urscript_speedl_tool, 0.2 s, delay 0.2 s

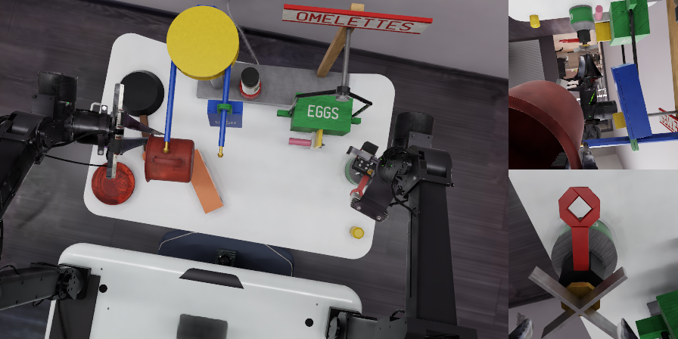R 255 845 43, 2 100 3, -88 0 47, 53. L -185 751 101, 93 35 -6, 12 -13 99, 7. Camera 999, 0 100 5, 100 0 0

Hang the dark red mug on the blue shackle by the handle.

speedl(in_tool([0.000, 0.000, 0.000, 0.00, 0.00, 0.00]), a=5) # right
rq_move(105) # right
speedl(in_tool([0.012, 0.102, -0.001, 0.00, 0.00, -0.02]), a=5) # left
rq_move(255) # left
